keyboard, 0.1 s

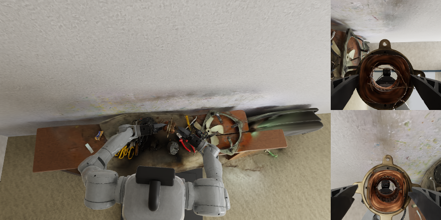R 97 1240 280, -79 -5 61, -5 100 2, 79. L 10 1242 301, 98 5 19, 6 -100 -2, 73. Camera 1494, 1 95 32, 100 -1 0

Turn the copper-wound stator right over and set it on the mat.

R> d1 f2 s1 L> x42
